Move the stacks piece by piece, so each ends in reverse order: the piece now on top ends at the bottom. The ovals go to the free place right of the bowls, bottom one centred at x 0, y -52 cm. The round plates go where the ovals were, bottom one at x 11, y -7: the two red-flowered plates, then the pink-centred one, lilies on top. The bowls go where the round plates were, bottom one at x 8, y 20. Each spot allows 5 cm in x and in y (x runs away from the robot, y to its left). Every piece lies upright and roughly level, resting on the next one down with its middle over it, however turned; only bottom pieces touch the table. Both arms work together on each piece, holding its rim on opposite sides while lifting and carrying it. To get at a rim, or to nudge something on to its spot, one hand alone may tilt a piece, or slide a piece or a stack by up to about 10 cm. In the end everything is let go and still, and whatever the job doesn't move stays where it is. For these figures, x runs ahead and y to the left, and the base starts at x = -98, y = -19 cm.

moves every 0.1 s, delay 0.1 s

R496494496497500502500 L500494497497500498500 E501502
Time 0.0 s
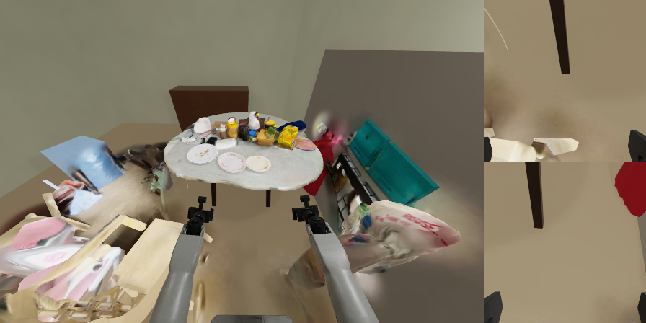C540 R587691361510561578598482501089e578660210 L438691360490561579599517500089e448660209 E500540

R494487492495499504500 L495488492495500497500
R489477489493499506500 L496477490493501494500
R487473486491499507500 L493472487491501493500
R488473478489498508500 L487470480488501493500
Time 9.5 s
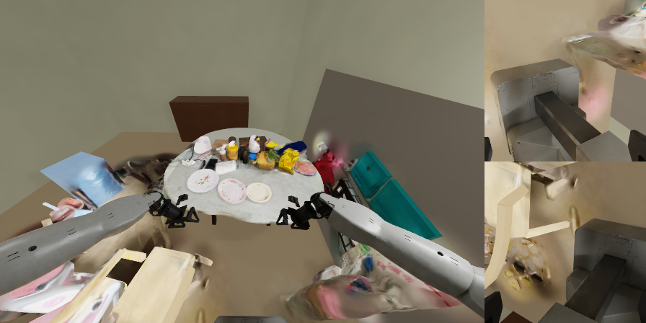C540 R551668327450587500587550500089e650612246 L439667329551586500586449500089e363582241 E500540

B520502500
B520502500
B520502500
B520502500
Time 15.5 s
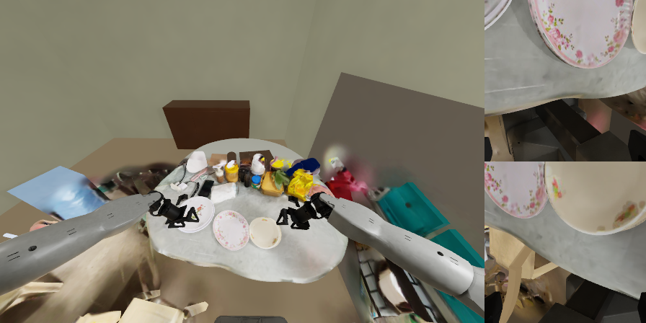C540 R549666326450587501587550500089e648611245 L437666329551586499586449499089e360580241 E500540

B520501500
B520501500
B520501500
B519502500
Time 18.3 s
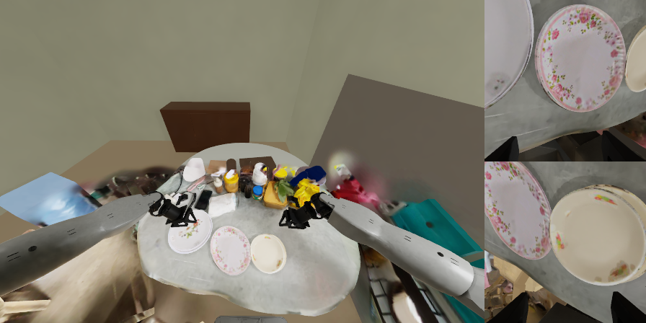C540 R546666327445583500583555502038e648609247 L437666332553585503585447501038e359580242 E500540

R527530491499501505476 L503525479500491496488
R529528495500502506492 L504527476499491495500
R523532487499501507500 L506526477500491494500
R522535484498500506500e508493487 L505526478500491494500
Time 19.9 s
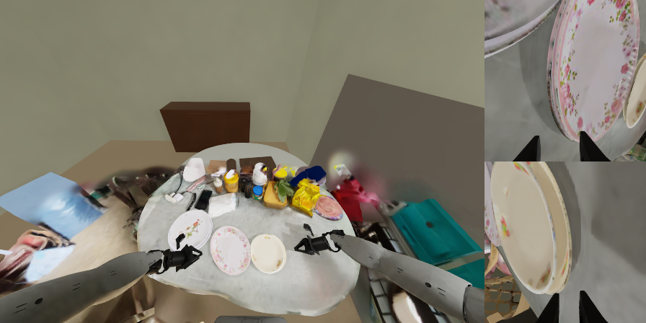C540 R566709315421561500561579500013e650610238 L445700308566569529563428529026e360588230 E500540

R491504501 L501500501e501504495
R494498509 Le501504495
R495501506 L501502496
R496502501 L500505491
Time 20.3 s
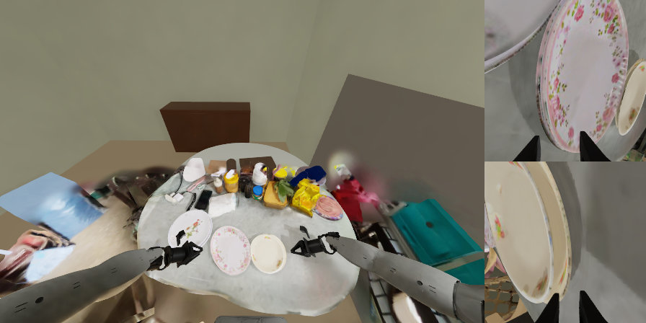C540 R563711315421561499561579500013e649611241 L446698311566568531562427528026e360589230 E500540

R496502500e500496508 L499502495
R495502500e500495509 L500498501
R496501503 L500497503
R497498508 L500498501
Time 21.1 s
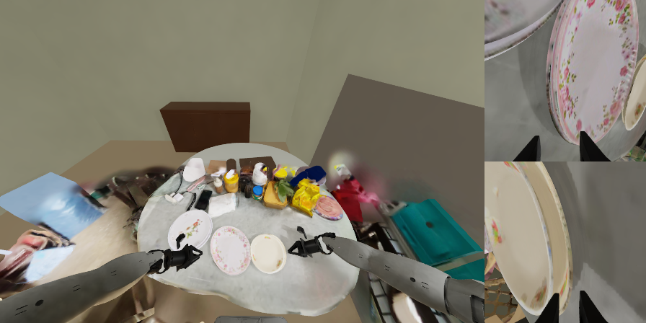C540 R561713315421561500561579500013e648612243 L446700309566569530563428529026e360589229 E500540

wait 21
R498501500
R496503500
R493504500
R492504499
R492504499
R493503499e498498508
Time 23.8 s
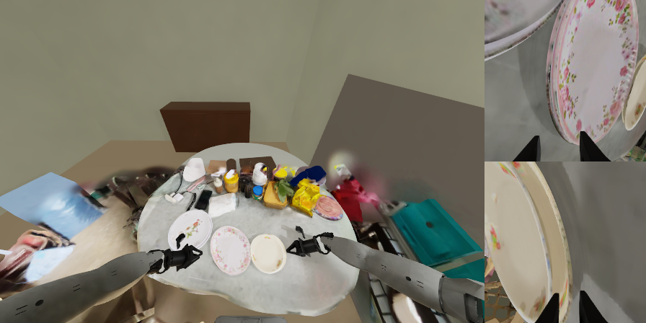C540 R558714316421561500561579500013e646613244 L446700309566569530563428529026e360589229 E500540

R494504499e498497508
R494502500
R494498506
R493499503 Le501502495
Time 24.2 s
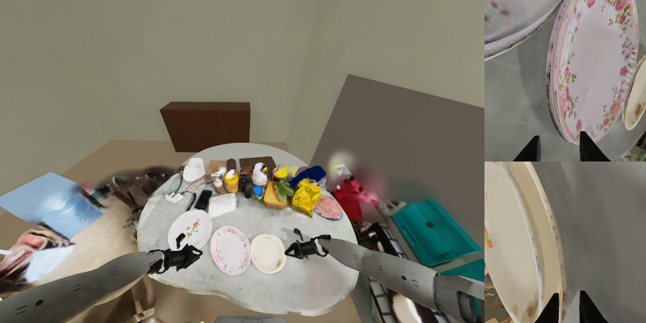C540 R556717315421561500561579500013e645614246 L446700309566569530563428529026e360589229 E500540

R496499501500500500486 Le501502495
R498499500500500500486 L501501496
R500499500500500500496 L501502495
L500496504
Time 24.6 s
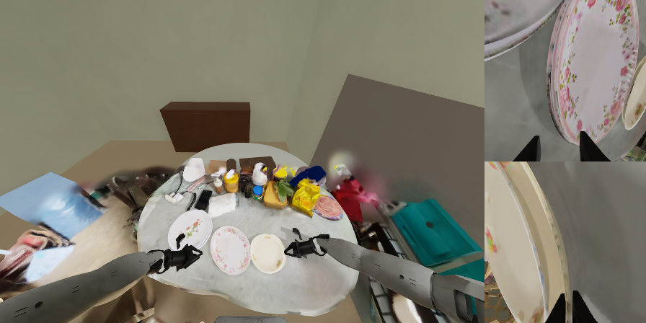C540 R555717315420561500561580499004e645614246 L446701307566569529563428530026e360590228 E500540

L499496505
R507500499 L499497502
R513499498
R520500498
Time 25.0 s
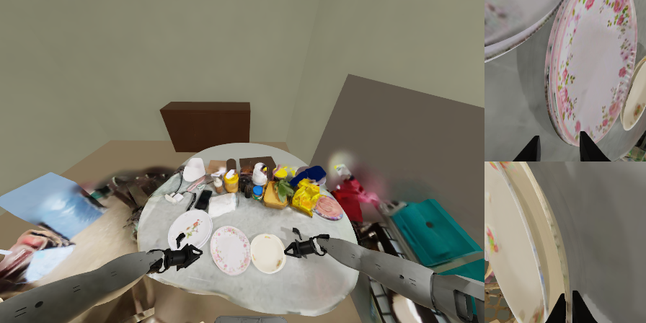C540 R555716315420560500560580500004e645614246 L446700309566569530562427529026e360590228 E500540

R524500498e508487501
R522502498e507488502
R520502500
R518501501
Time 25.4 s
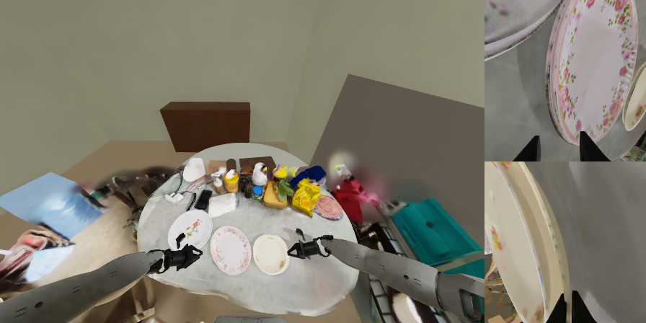C540 R560716315419559499559581500003e647611246 L446700309566569530562428529026e360590228 E500540

R517501500
R517502499
R513502499 Le501502495
R512502498 Le501503494
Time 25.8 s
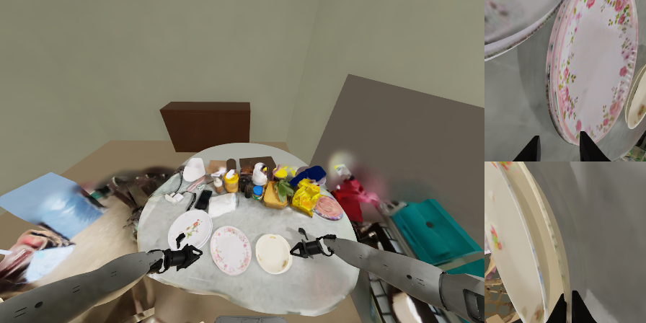C540 R563716315419559500559581500003e648610246 L445699310566569530563428529026e360590228 E500540

R513502498 L501501496
R515502498e505491502 L502503493
R514502498e504491503 L501498501
R512503498500499497514 L499496504
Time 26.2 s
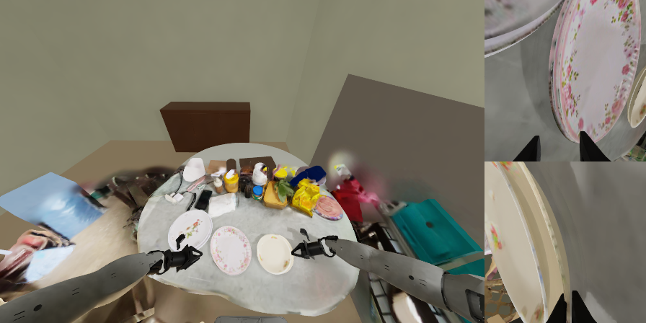C540 R565716314419558500558581500003e649609246 L446701308566569529563428530026e361591227 E500540

R509502501500500497511 L499496504
R507501499500500498509
R502498498
R501498499
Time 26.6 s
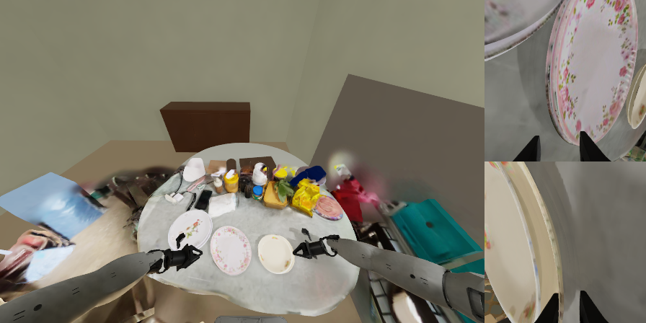C540 R568717315421561500561579501014e649608247 L446700308566569530562428529026e361591227 E500540

L500498501
R500498499 L500498501
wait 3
R503497500
R505495500
R514487500
R521479500 L499499500
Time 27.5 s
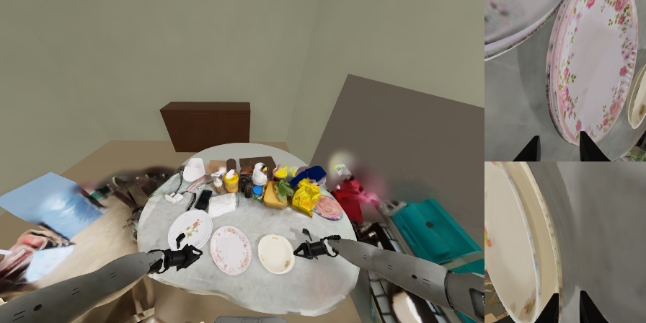C540 R570716314421561500561579500014e651606245 L446700309566569530562428529026e361591227 E500540

R519471502
R511466505 L499499500
R489471509501497500512
R473479513501494500512
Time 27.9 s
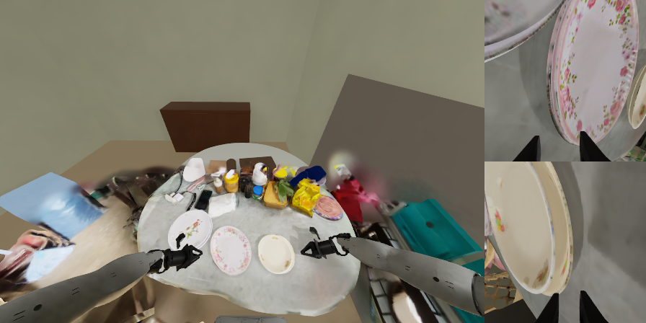C540 R576707313422563499563578500018e655601244 L446700309566569530563428529026e361591227 E500540

R460487514501493501507
R455490514501492502500 Le501502495
R458494514501492501500e482508529 L500498500e501503494
R459495515500492500500e481506531 L501501496
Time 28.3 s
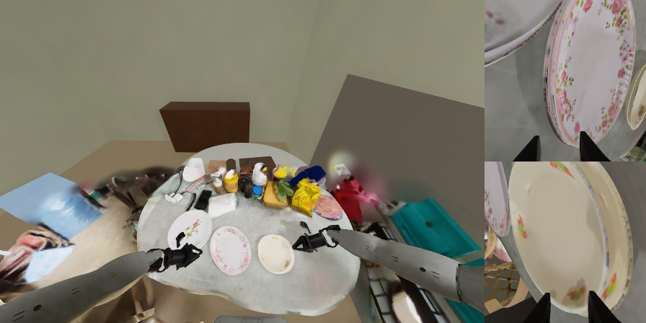C540 R561704317422562491561579507025e651603251 L445699311566568531562427528026e361592226 E500540

R461493519501492499500 L501503493
R459490521502493500500 L501498500
R459493516501493501500 L500495504
R460495514501492500500 L500496504
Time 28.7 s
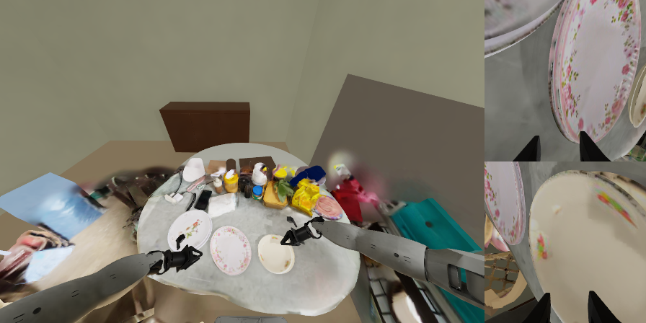C540 R547702323424563483561578513025e643606261 L446700308566569530563428529026e361592225 E500540

R461495514501492500500e474502532 L500497501
R460496513500492500500e473500533
R460492519501492500500
R458489521502493501500 L501498501
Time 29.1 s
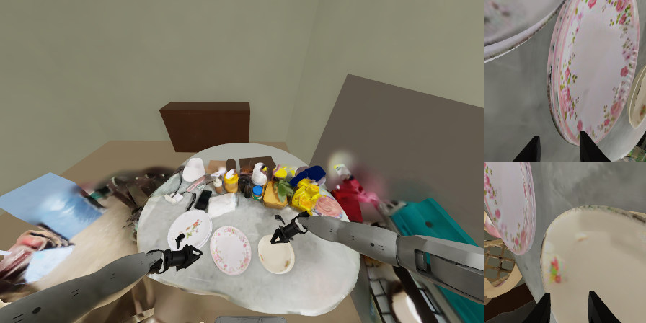C540 R535703327427564475561577519025e633609271 L445700308566569530563428529026e361593225 E500540

R458493515501492501500 L501498502
R458496511500492500500 L502499501
R461503506500494500500 L507504504e506512497
R465505502501496500500e473503518 L510508506e508517497
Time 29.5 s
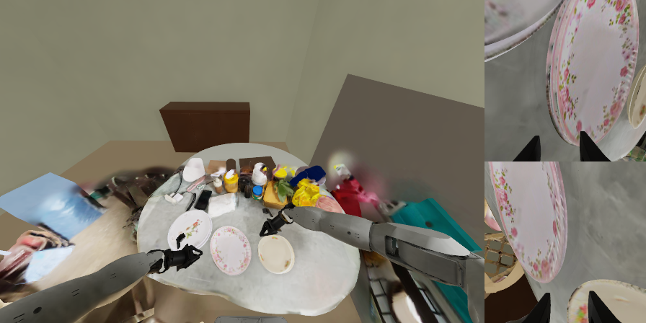C540 R520702332430564469559577526025e623611280 L446700310566569530563428528026e362594225 E500540

R477505499e482500513 L511510501
R483505497 L511514495
R488505500 L510512500
R489506499 L508510504
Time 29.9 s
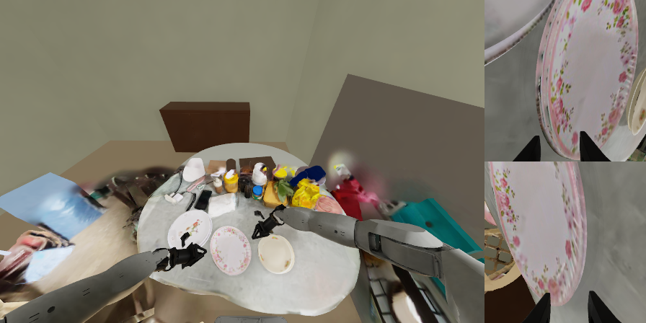C540 R513706330431565468559576527025e616613284 L450704311566569530563428529026e365600225 E500540

R490504498 L508506504
R488503496 L506505503
R489502497 L505505504
R493501499 L503503503e505507497
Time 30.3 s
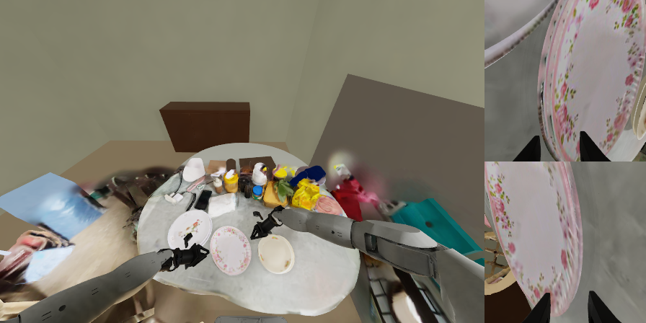C540 R511708330431565468559576527025e615614284 L453707312566569530562427529026e367604225 E500540

R494501499 L503502503e505508496
R493502499 L505504500
R492503498 L504506499
R491502497 L505505499
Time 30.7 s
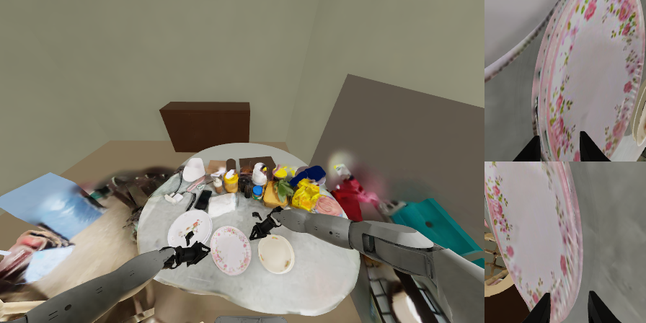C540 R509709329431565468559576527025e613615284 L454708314566569530562427528026e368606225 E500540

R494500498 L502503500
R496499500 L500501500
R498499501
R498498500
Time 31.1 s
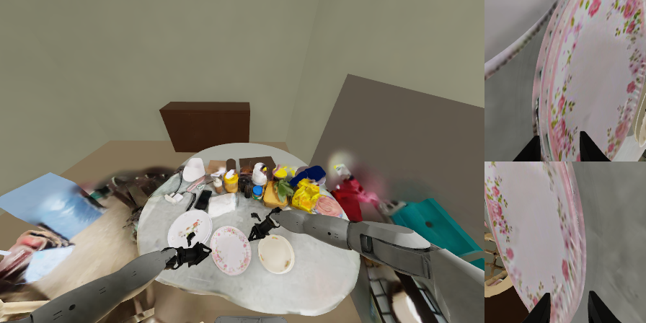C540 R509710329431565468559576527025e612616284 L455709314566569530562427529026e369607225 E500540

R497498500
R497498500
R498498500
R498498500
R499498500
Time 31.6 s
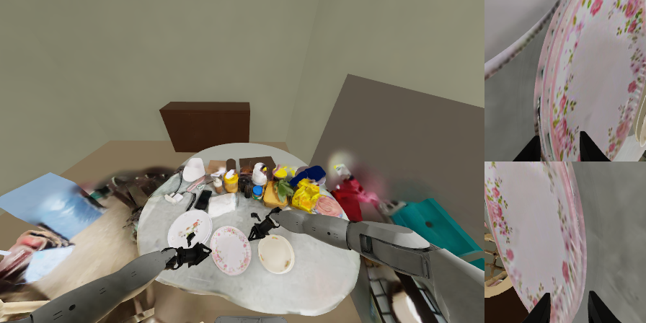C540 R508710329431565468559576527025e612616284 L455709314566569530562427529026e369607225 E500540

R499498499
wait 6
L500498500
hold
L500498500
L501498500
hold
hold
hold
hold
hold
R499500500500499500495 L501500500
R498502500500499500495 L502501501
R496502499 L504502502
R495502497 L505503502
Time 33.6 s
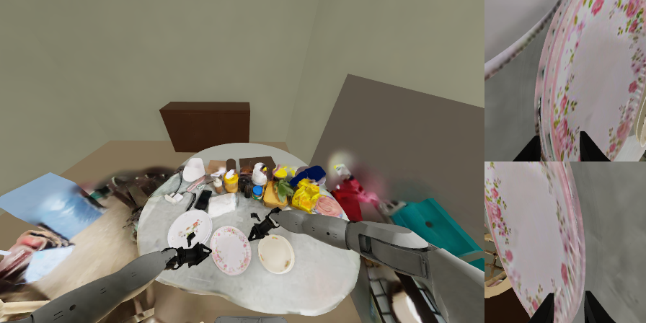C540 R507711329431565468559576527020e611616284 L456710314566569530562427529026e369608225 E500540

R495502497 L505503502
R496503496 L504503502
R496503496 L504502503
R496503497 L504502503
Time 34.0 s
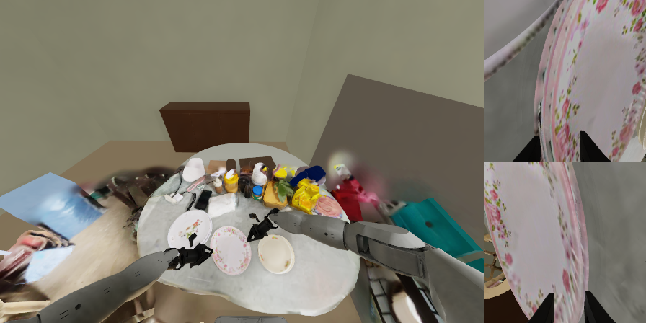C540 R506712328431564468558577527020e610617284 L457712314566569530562427529026e371610226 E500540

R496503497 L504502503e506507497
R496503497 L504502503e506508496
R497502497 L506502501
R498502497 L506502499
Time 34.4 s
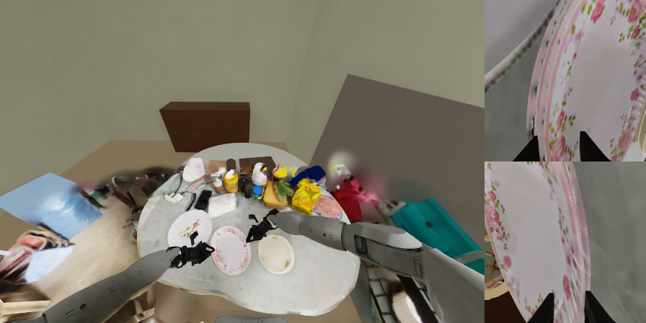C540 R504713328430564468558577527020e609618284 L458712316566569531562427528026e372612225 E500540

R497501498500500500490 L505502499500500500494
R497502498500500500490 L503501500500500500494
R496501497500500501495 L503501501
R495499497 L504500501
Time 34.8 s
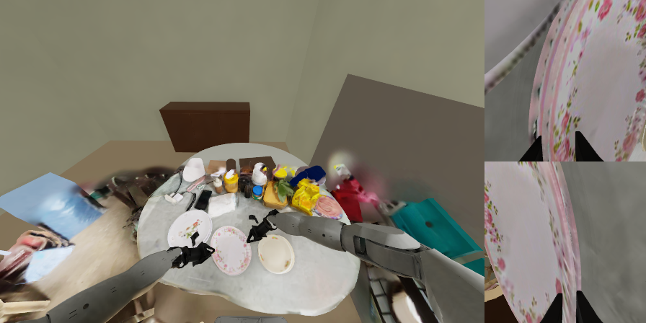C540 R505715328431565469559576527009e608618284 L459713316565569530563428529020e373614226 E500540

R497499498499499500491 L503499501500500499480
R498499498499499500491 L502499500500500499480
R497498497500499500495 L503497501500500499493
R497497498500499501495 L503497501500499499493
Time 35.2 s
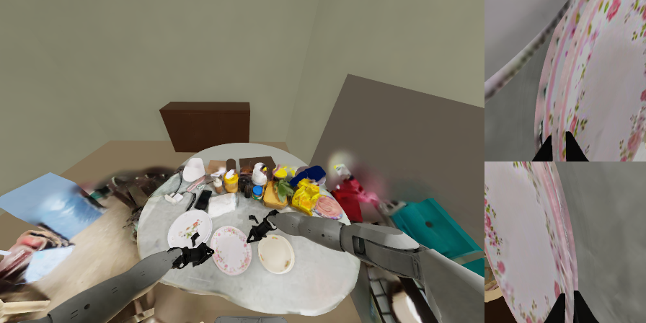C540 R505715328431565468559576526005e608619284 L459715315565570530564428528008e374614225 E500540

R497497498500499501495 L503497501500499499493
R497492498 L503493500
R497488498 L503488500
R497483498 L503484500
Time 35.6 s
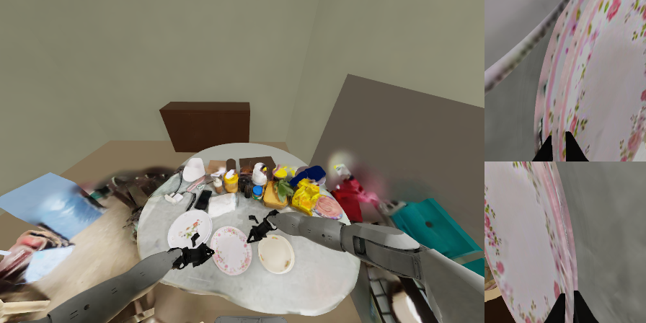C540 R505714327432565468560576527005e609618284 L459714314565570529563428529008e373613225 E500540

R496480499 L502481502
R496484500 L501485504e498497496
R496490500 L501491503e500500496
R496494499 L502496501
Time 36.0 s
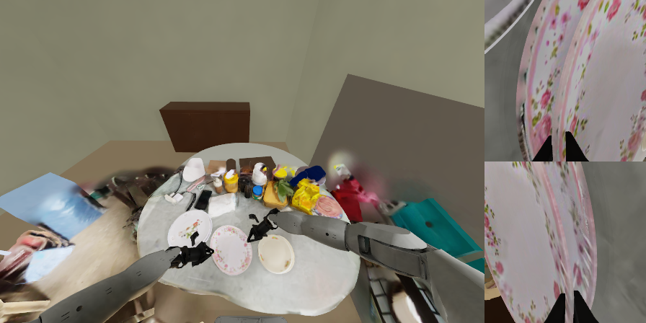C540 R505710328431566469560575527005e611617284 L459709315565570530564428529008e372612224 E500540

R497496498 L502498500
R497496498 L502498500
R497496498 L501498500
R497496499 L501497500
R498497499 L502497500
R498497499 L501498500
R498496499 L501497501
R498496499 L501497501
R498494499498500503495 L501494500502500496493
R498492499497500506495 L501492500503500492493
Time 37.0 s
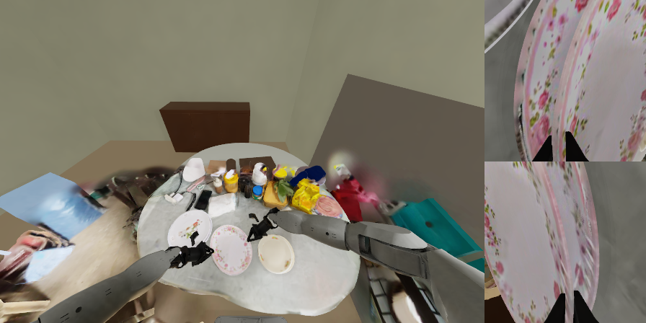C540 R505710328431565468559576528005e611617284 L459709315566569530562427529008e372612223 E500540

R501489500496501508495 L504490500505501489493
R505489501496501507495 L507488501505501489494
R520491500497502506496 L520488503505502491494
R531494499498503504496 L531489505504503493494
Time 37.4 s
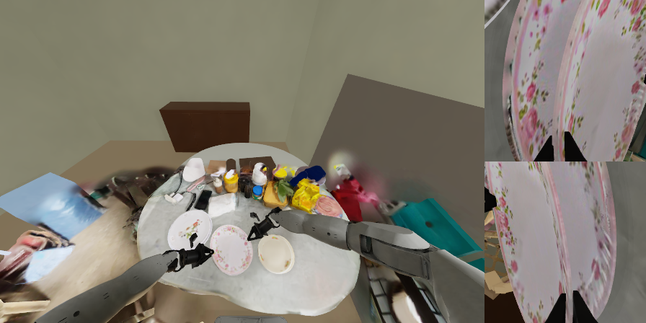C540 R506705328424556466550583524004e614616283 L461707313575558532553419524006e373613222 E500540

R541498498499504501496 L539491506503504495495
R543501497499505500496 L542491507502504497495e519521503
R542502496500505499497 L541492506501504499495e519521504
R542502496500504499497 L541493504501504499495
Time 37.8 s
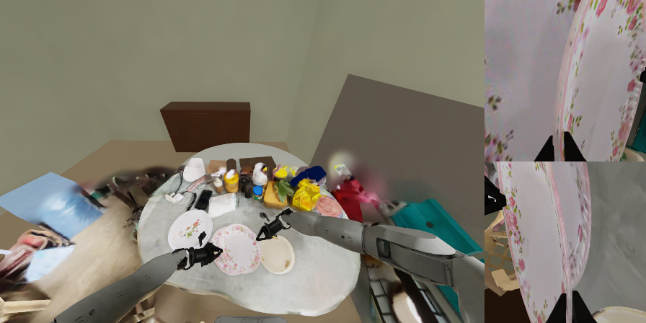C540 R521704327421553469549585520004e624613278 L475707315578556529552417521006e378620224 E500540

R542502496500504498497 L541494505501504499495
R540501497500505499497e523494480 L540493507501504499495
R540501497500504499497e522494480 L540493507501504500495
R540502495500504499497 L540493506501504500495
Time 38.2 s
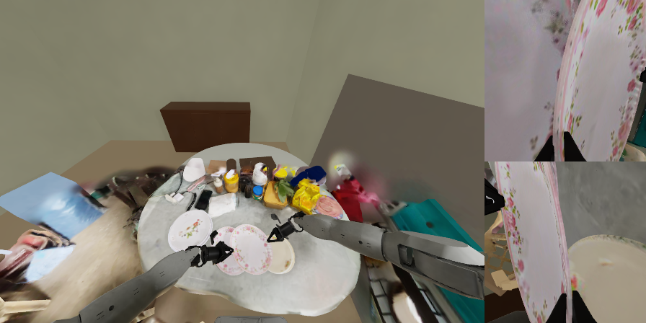C540 R536704325420554473551584517004e633610272 L489706316579556525553417518006e385627227 E500540

R540502496500504499497 L539493507501503499495
R540501496500504499497 L540493508501503499495e526519507
R540501496500504499497 L540493508501504500495e527519508
R540501496500504498497 L542494505501504500495
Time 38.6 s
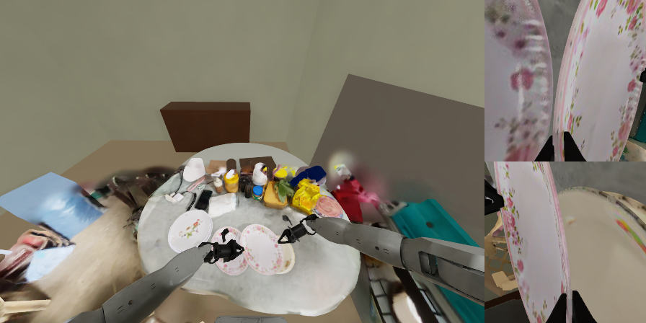C540 R551704324419554477552584514004e640606266 L504706317579557521555418516006e393633230 E500540

R540501496500504498497 L541495506501504499495
R539501496501504499497 L539494507501503500495
R539501495501504499497e515493481 L540494507501503500495
R540501495500504499497e514493482 L541494507501504500495
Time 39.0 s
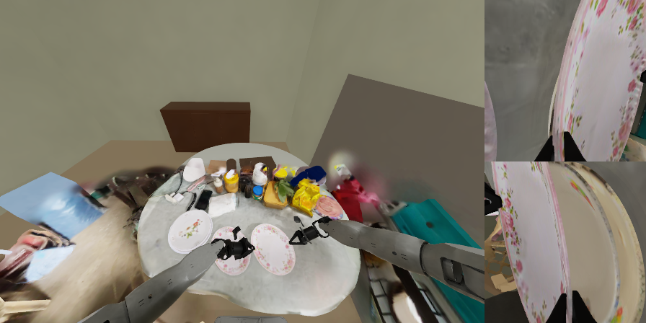C540 R565704322418554482553584512004e646603260 L518706318580558517557419513006e403639235 E500540

R540502494499504499497 L541495507501504500495
R539501495500504499497 L541494507501504500495e533513510
R539500496500504499497 L540494507501503500495e534513509
R539501495500504499497 L542496503500504500495
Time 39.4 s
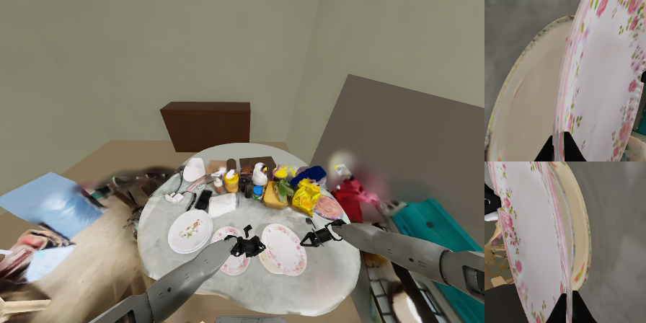C540 R580704321417555486554584509004e651600254 L532706319580559512558419510006e414644239 E500540

R539501495500504499497 L541496506501503500495
R539501496501504499497 L541495507501503500495
R539500497501504499497 L541494507501503500495
R539500496501504499497 L541495507501503501495
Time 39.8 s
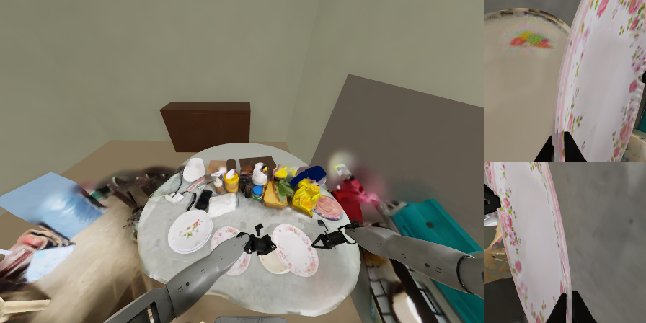C540 R595705319417555490554584506004e655597250 L547706319580559508559419507006e426647244 E500540

R538500497501504499497 L541495507501503501495
R538500497500503499497e505497488 L541495507501503500495
R538500497500503499497e504498489 L541494507501503500495
R538502494500504499497 L540495507501504501495
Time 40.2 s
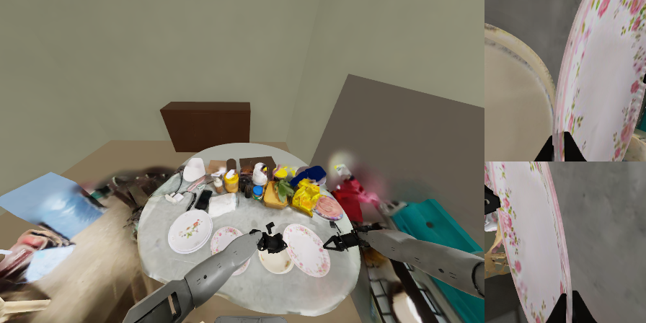C540 R609704318417555494555583503004e657595247 L562706321580560505560420505006e438648249 E500540

R538503493500504498497 L541496506501504501495
R538502496501504498497 L541496506501504501495
R535508497501503498497 L536502506501503502495
R528513497501502498497 L529507505501502503495
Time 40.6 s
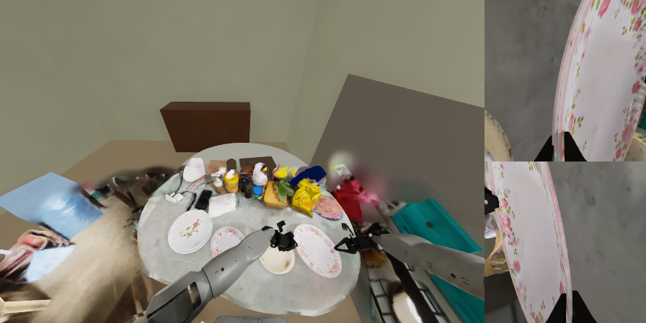C540 R624705316417555499555583500004e657595245 L576706322579561500561421501006e450648255 E500540

R520514498 L521508504501501504495
R510515500501500498497 L510511504501500504495
R505514501 L504512505501500504495
R502514501501500498496 L501513504501500504495
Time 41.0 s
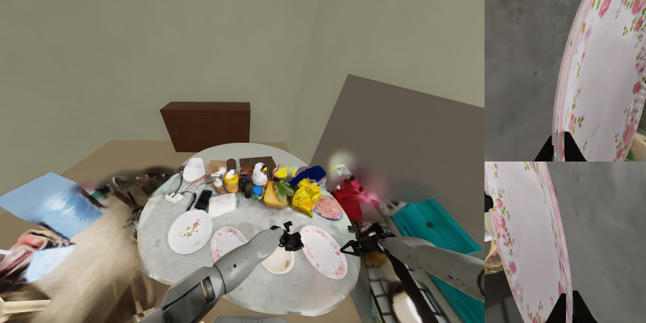C540 R629711315418557500557582499004e656598246 L582711322577564499564423500006e458648257 E500540

R501511501 L500511504501500504495
R502509501 L500508503501500503494
R502506501 L500505503
R502506501 L499505503501499503494
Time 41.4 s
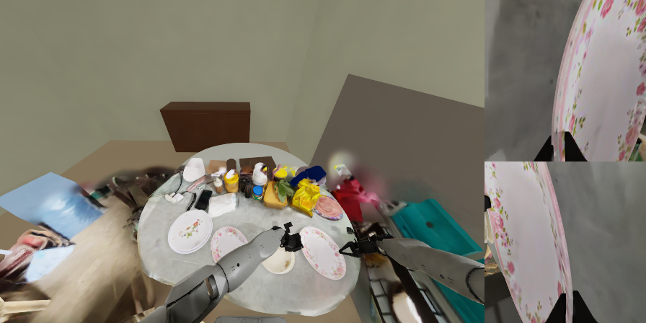C540 R630714315418558500558582499004e654601247 L582714322575566498566425500007e460647258 E500540

R502507501501500498496 L499507503501499503494
R502508501 L498508503501500503494e501496506
R501505501 L498506503e499495507
R501502502501500499514 L498502504501500502514
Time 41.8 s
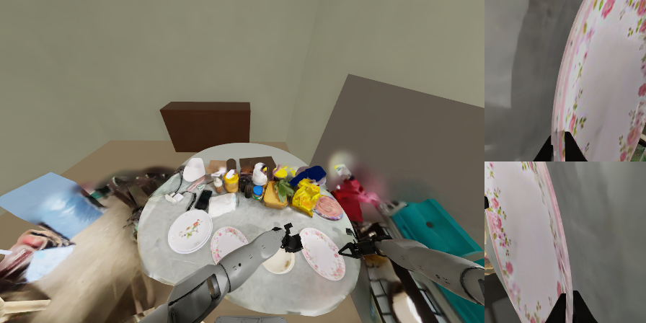C540 R630717315419559501559581498004e652603248 L583716322573568498568427499007e461647259 E500540

R500501502501499499511 L497501504501499501509
R501500502500499499508 L497501502501499501507
R507501501 L496502501
R511500500500501497500e501500495 L495502501
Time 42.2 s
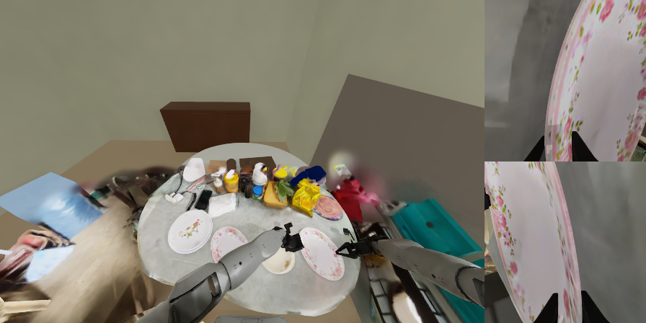C540 R627717315418557499557582500014e652604248 L583716322573568499568427500016e461646260 E500540

R508500500e501500495 L496501501
R505500499 L498500501
R505501497 L498500500
R503497502
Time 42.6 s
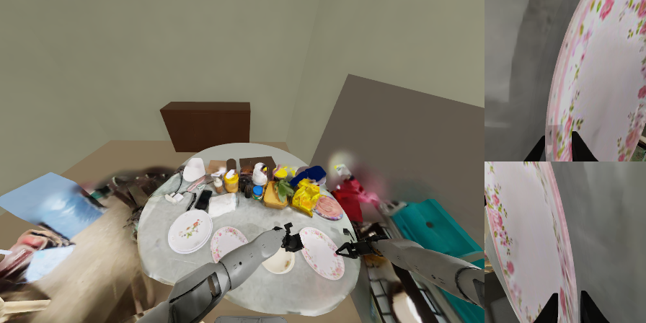C540 R628718314419558499558581500014e651604248 L583716322573568499568427500016e461646260 E500540

R502497502
R500498501
hold
hold
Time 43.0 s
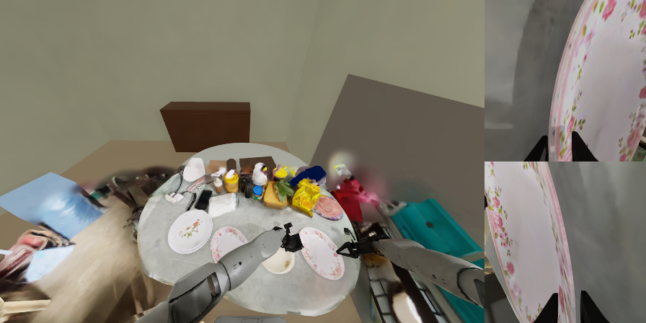C540 R628718315419558500558581500014e652604248 L583717323573569499569427500016e461646260 E500540

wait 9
R500498500
R500498500
hold
hold
hold
hold
hold
hold
hold
R504496500 L497496501
R508494500 L494493500
R516485500 L486484500
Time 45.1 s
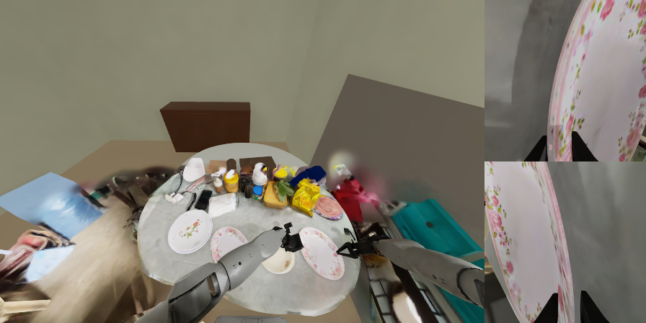C540 R629717315419558499558581500014e652603247 L582716323573569500569427499016e458646260 E500540

R523477500 L480476500
R518469502 L480472500
R509466503 L482472500
R488474503501498499507 L477479496499498500507
